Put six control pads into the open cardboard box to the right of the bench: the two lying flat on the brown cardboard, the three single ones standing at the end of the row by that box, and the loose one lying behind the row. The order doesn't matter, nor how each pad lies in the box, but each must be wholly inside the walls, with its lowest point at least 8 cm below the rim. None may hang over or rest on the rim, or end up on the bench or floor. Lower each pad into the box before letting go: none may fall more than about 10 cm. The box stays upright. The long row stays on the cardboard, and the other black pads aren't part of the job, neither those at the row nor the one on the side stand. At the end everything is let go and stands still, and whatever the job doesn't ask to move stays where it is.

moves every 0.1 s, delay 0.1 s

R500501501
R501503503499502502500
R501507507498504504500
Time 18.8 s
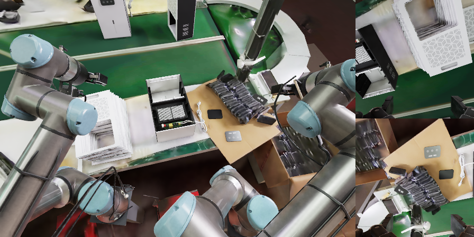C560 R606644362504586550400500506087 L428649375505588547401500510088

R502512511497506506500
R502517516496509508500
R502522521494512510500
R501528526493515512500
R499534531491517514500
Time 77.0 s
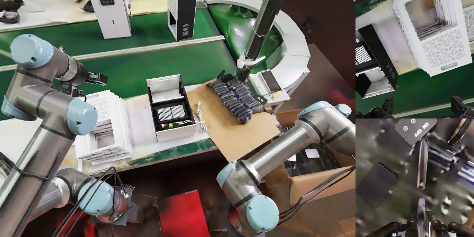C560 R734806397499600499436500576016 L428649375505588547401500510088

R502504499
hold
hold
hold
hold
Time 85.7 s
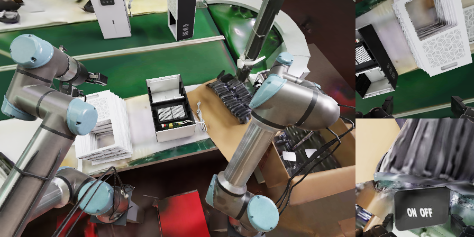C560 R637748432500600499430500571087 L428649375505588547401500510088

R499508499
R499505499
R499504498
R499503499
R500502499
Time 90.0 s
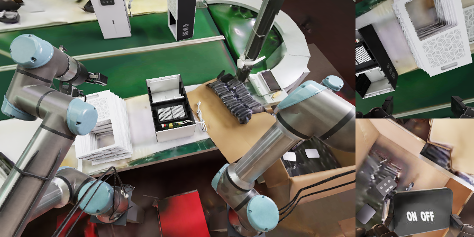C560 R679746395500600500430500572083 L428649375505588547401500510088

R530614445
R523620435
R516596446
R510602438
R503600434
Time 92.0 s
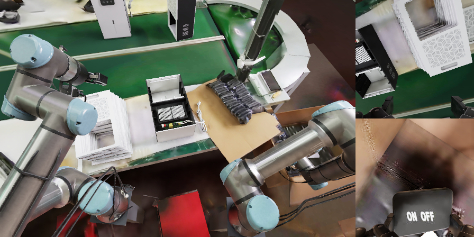C560 R687818352500600500430500572083 L428649375505588547401500510088

R500499501500500500514
R500498501500500500505
R500498501500500500505
R500498501500500500505
R501498501500500500505
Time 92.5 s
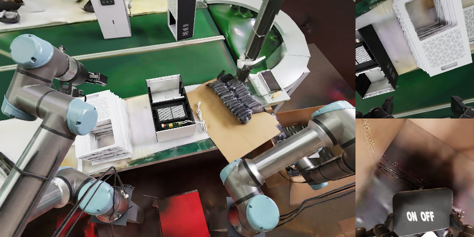C560 R687818351500600500430500572085 L428649375505588547401500510088

R501498501
R501498501
hold
hold
R505495503
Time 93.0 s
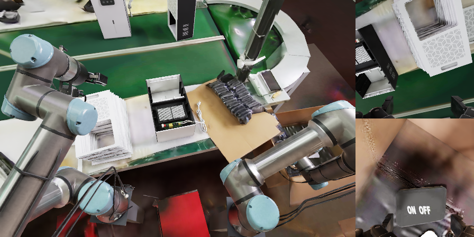C560 R687818352499600500430500572087 L428649375505588547401500510088

R518483510
R535464520
R553439531
R566413539
R571389543
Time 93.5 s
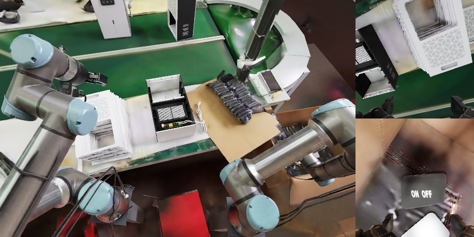C560 R692812355500600500430500572087 L428649375505588547401500510088

R556408534
R551397533
R543394529
R537395525
R528410520
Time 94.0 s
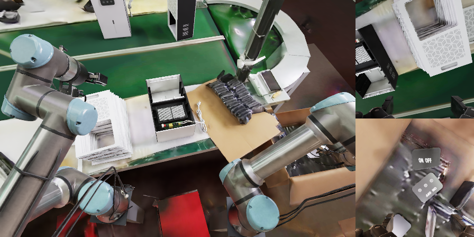C560 R711784366500600500430500572087 L428649375505588547401500510088

R518436513
R510461507
R505480503
R502491501
R501497500
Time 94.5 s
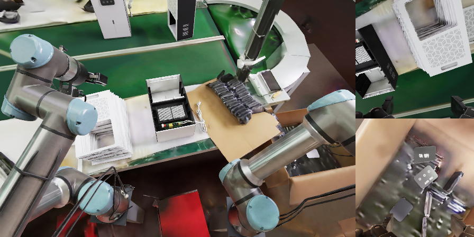C560 R718761371500600500430500572087 L428649375505588547401500510088

hold
R499503500
R499504500
R499504500
R499504500
R498504499
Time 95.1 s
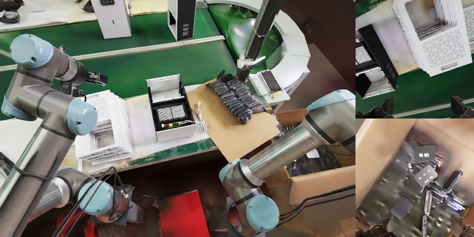C560 R718760371500600500430500572087 L428649375505588547401500510088

R498504499
R499502499
hold
hold
hold
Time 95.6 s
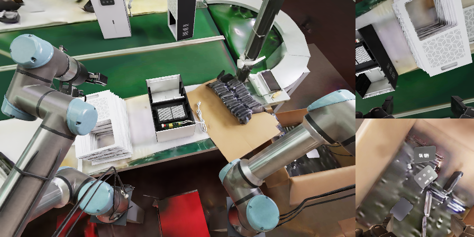C560 R718761371500600500430500572087 L428649375505588547401500510088

hold
hold
hold
hold
hold
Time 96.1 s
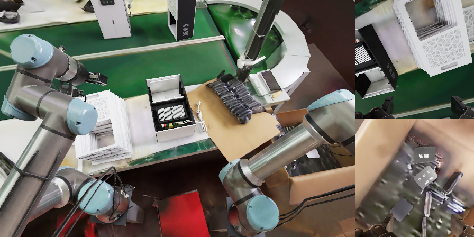C560 R718761371499600500430500572087 L428649375505588547401500510088

hold
hold
hold
hold
hold
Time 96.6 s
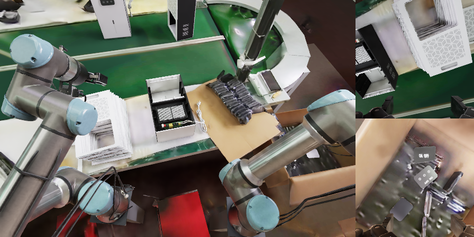C560 R718761371499600500430500572087 L428649375505588547401500510088

done
